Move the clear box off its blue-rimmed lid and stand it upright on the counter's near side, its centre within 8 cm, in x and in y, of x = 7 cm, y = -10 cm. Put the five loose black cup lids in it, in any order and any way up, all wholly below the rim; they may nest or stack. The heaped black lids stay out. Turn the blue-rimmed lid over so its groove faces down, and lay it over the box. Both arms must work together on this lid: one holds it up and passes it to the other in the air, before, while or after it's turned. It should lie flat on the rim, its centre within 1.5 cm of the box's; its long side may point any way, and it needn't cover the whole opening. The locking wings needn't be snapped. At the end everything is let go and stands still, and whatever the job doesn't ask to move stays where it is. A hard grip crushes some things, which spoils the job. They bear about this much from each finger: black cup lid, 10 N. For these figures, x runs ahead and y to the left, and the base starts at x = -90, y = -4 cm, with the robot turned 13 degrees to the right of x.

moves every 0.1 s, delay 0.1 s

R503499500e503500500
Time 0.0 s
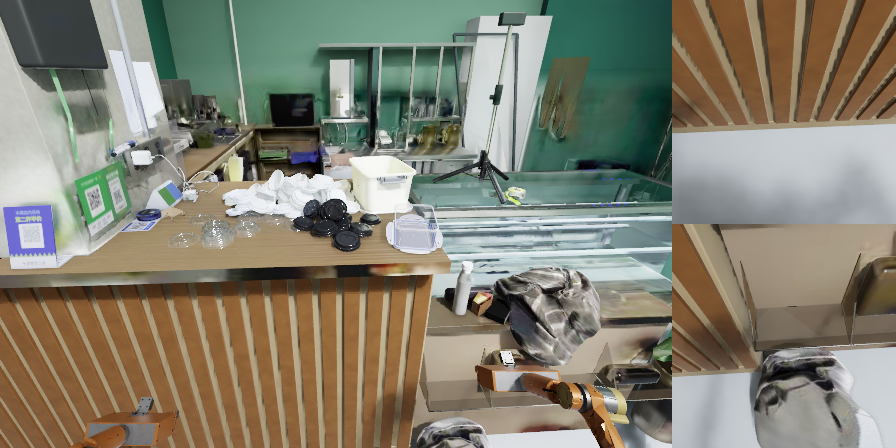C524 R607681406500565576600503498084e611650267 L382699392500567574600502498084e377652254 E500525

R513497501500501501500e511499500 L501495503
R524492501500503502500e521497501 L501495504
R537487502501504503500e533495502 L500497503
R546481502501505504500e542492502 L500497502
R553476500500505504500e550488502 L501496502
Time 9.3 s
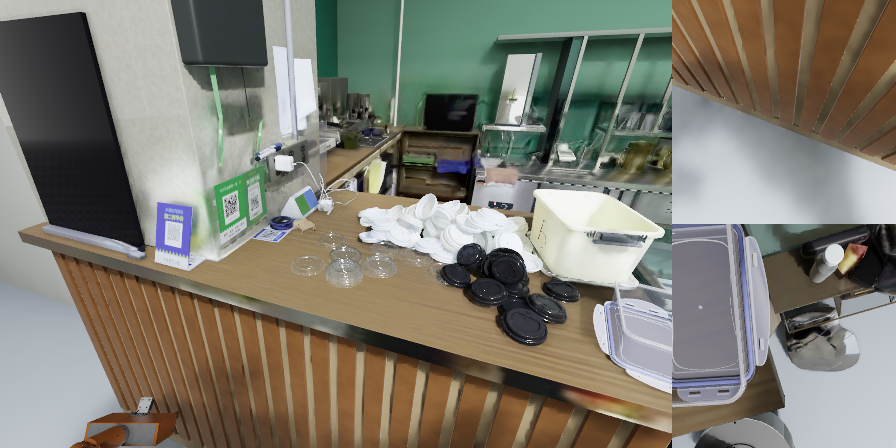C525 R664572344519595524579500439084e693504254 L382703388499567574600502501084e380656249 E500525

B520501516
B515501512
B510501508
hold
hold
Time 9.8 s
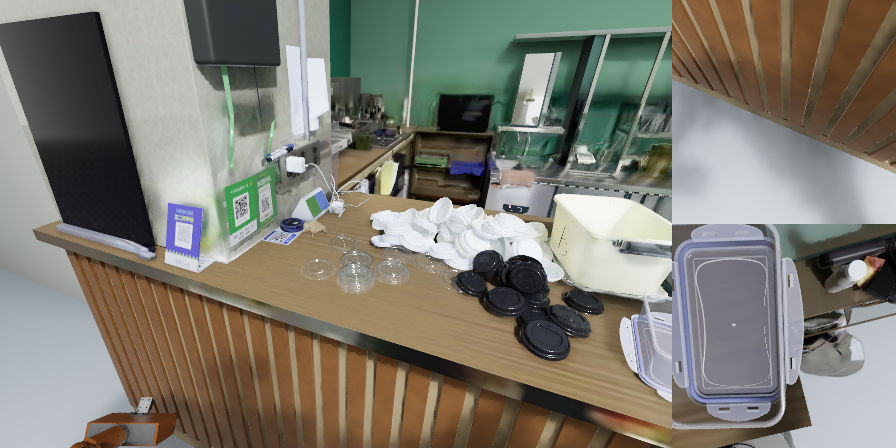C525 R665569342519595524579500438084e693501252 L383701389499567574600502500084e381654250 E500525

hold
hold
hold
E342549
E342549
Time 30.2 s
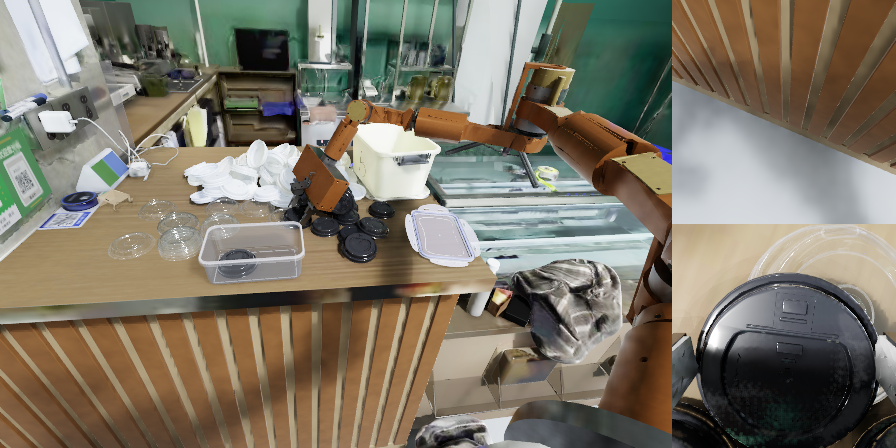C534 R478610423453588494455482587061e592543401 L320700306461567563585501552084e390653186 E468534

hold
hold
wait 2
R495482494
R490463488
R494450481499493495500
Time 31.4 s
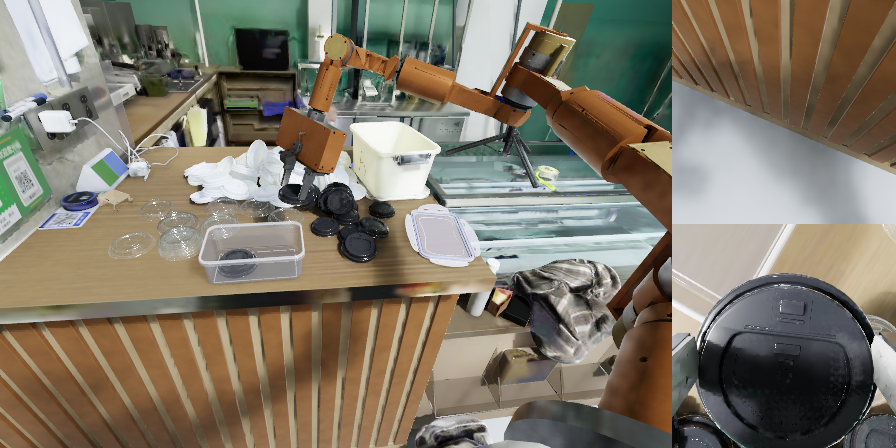C534 R478583406471594482435495576059e580530399 L320700306461567563585501552084e390653186 E468534

hold
hold
hold
R492509478500498499500e493502500
R481525436499494495500e478504499
R482528425499492494500e473504498
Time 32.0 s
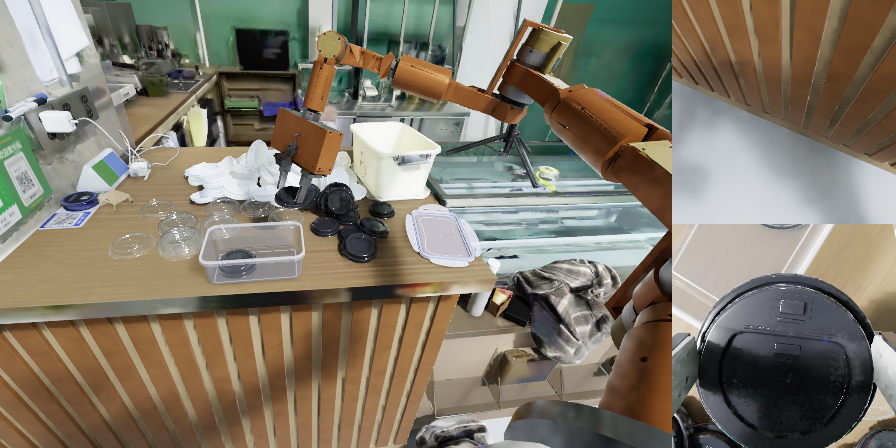C534 R477585398475595482434497575059e577529399 L320700306461567563586502552084e390653186 E468534

R492515459500495497500e485502499
R499504492
R500500501
hold
hold
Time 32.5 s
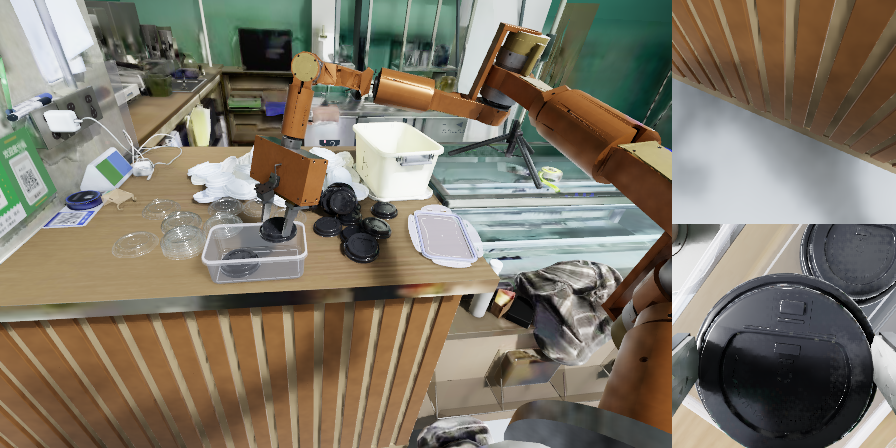C534 R473591382480596480429500570059e571531399 L320700306461567563585502552084e390653186 E468534

R500515500
R500530500
R501528500
R500527500
R500532500
R501526500
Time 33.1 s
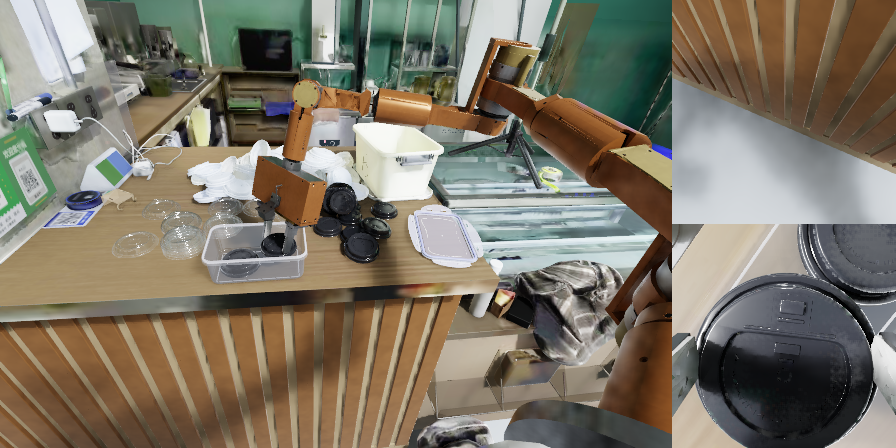C534 R472604383479596480429500571059e571535400 L320700306461567563585502552084e390653186 E468534

R501516499
R500511499
R500506500499500500508
R500502500499500500508
hold
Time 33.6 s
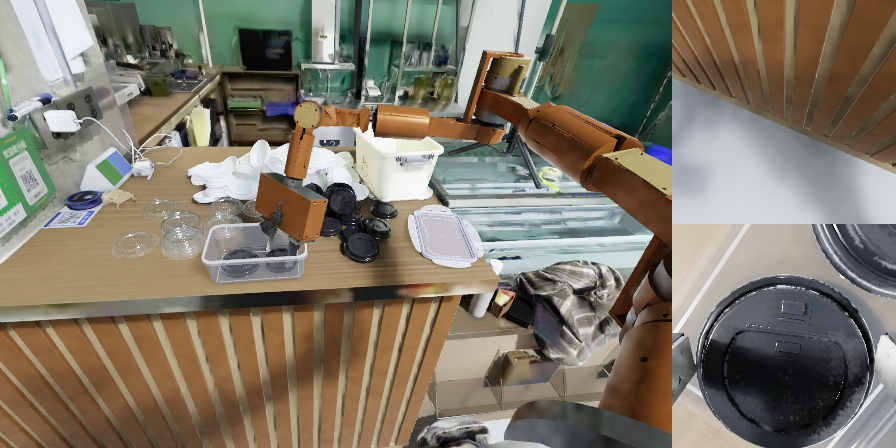C534 R473611383480596480429500571065e572539400 L320700306461567563585502552084e390653186 E468534

hold
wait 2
R500475500
R500450500
R509443507502508499510
R520447514504516497510
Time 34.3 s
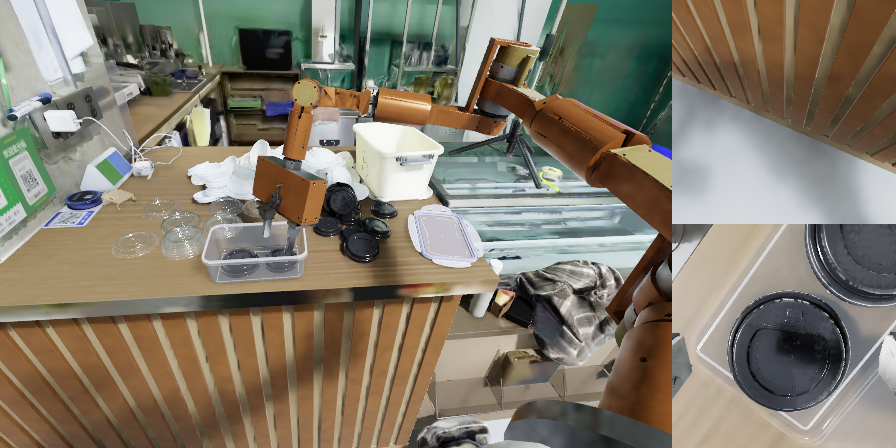C534 R473598383480596480431501572070e572534400 L320700306461567563585502552084e390653186 E468534

R515470510503510498500
R504491503
hold
hold
hold
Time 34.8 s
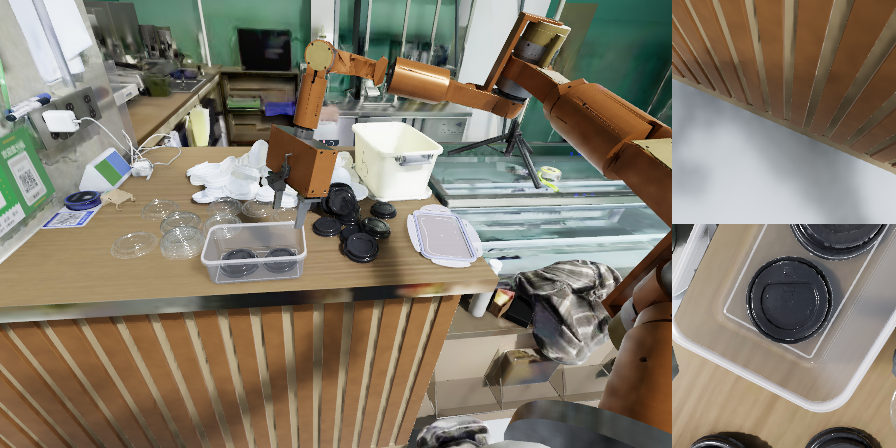C534 R478587387480597485440500580076e578527398 L320700306461567563585502552084e390653186 E468534

R507500503e507501501
R526499511499501500500e526501501
R550499520500503500500e551501500
R570499524500505500500e569501496
R582499522500505499500e579500489
R584500517501506498500e579499482
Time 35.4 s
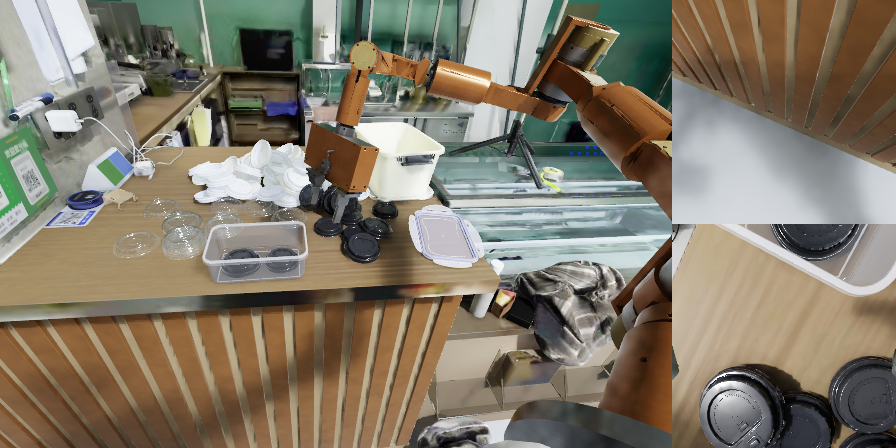C534 R501587394480597486443500582076e598527397 L320700306461567563586502552084e390653186 E468534

R577500510501505499500e572499478
R562500504501504499500e557499478
R539500501501503499500e535499485
R515500500e513500494
R503500500
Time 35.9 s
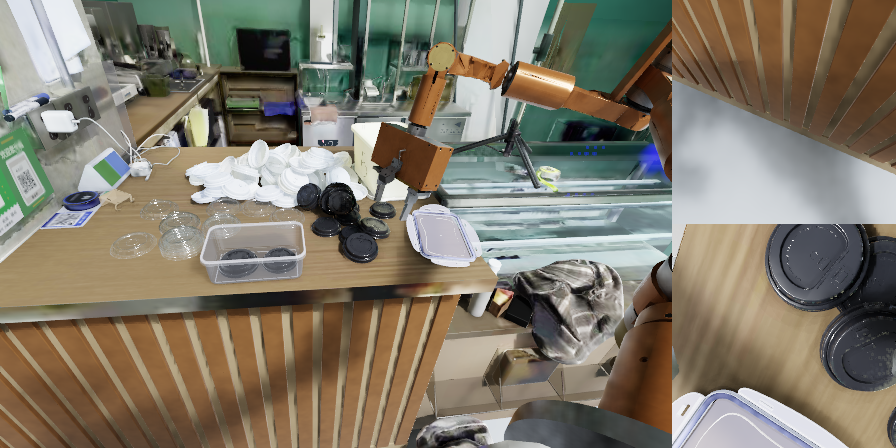C534 R532587397481598489449500586076e626527388 L320700306461567563586502552084e390653186 E468534

hold
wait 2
R497507513500501500500e495504504
R492523541500504499500e486512510
R491538560501506498500e479519514
R495535548501505498500e483518511
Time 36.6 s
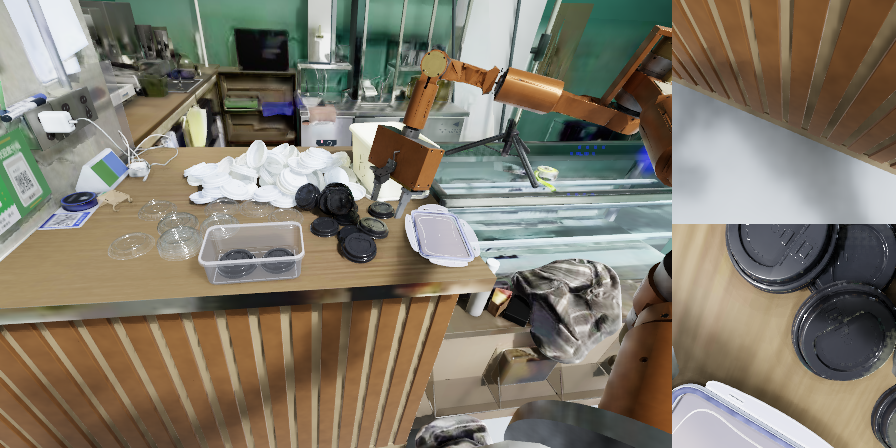C534 R530593408481598490451500587076e624529390 L320700306461567563585502552084e390653186 E468534

R499518520e493509505
R500504503
hold
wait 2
R498515499499500499500
R497530497498500498500
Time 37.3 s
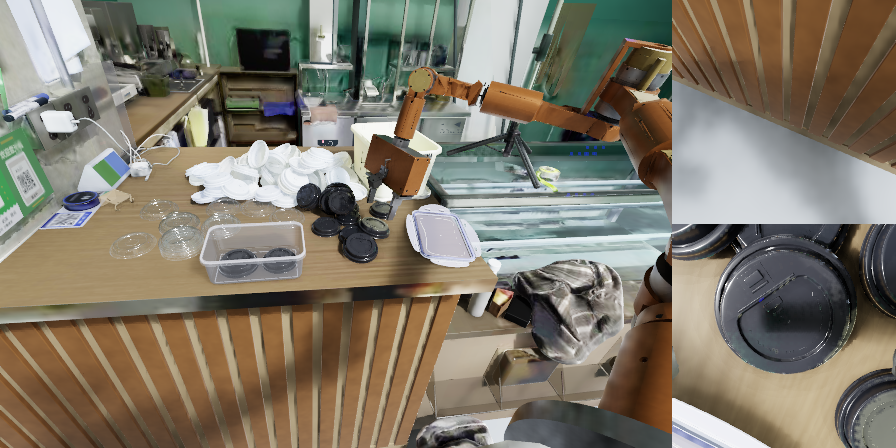C534 R529601417482598491454500589076e620533393 L320700306461567563585502552084e390653186 E468534

R498527496
R498518497
R498511499
R499507500
R500503500500500500495
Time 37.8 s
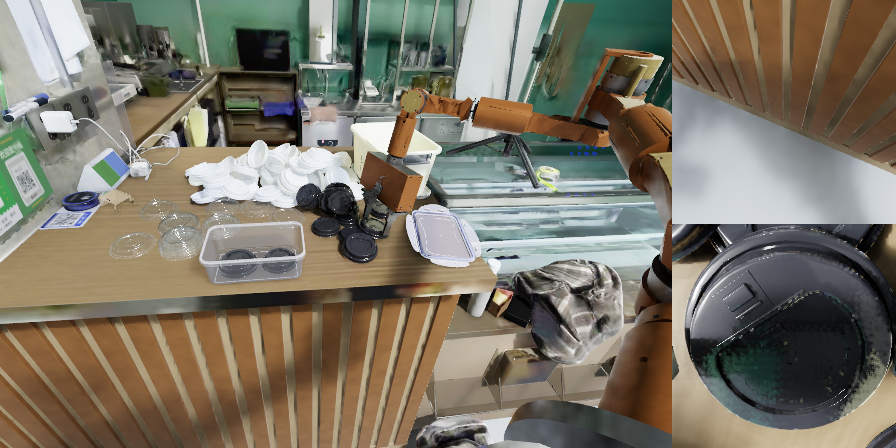C534 R528610416483598489454502589076e618536394 L320700306461567563585502552084e390653186 E468534

R500501500500500500495
R500500500500500500495
R500500500500500500495
R500500500500500500495
R500500500500500500495
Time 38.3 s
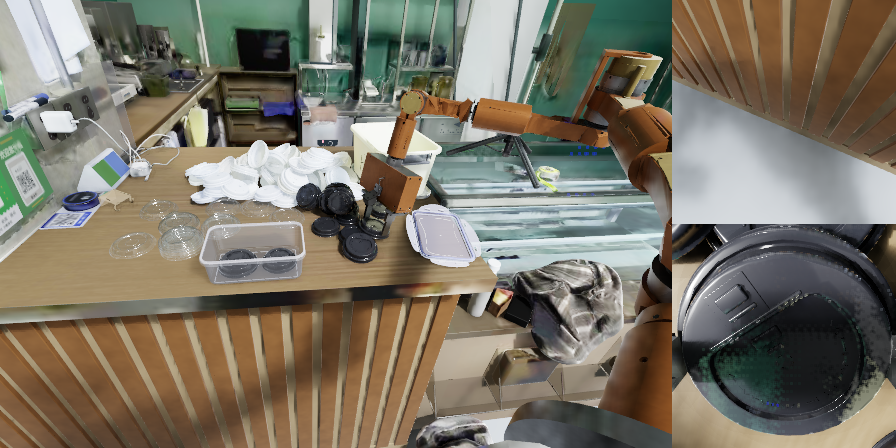C534 R528611416483598489454502589069e618536394 L320700306461567563585502552084e390653186 E468534

R500500500500500500495
hold
hold
hold
R500480500500500500509
R499460500
